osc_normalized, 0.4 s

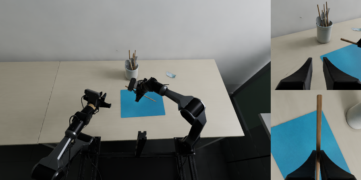R 319 5 160, 31 29 -90, 91 -37 20, 5. L 247 214 246, 86 -31 -42, -34 -94 0, 19. Camera -188 39 1046, 51 -2 -86, 0 -100 2

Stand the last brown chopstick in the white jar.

[0.331, 0.021, 0.249, 0.306, -0.193, -0.245, 1.00, 0.000, 0.000, 0.000, 0.000, 0.000, 0.000, 0.62]
